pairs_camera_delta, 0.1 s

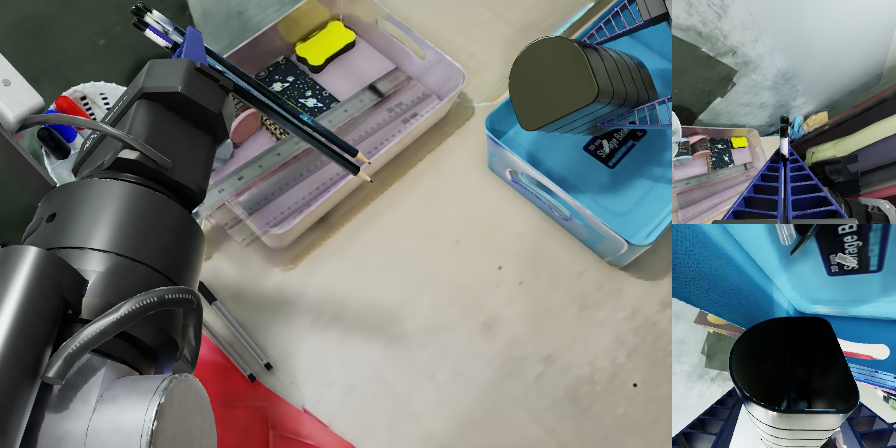R 259 -139 765, -86 31 41, 27 95 -17, 78. L -98 -120 499, 5 -81 59, 63 -43 -65, 5. Camera 724, 0 -46 -89

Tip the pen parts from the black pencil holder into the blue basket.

R: position x=+4 y=-3 z=+4 rotation rx=-2.7 ry=+0.4 rz=+2.1 grip=-41 | L: position x=+0 y=+0 z=+0 rotation rx=+0.0 ry=+0.0 rz=-0.1 grip=-5
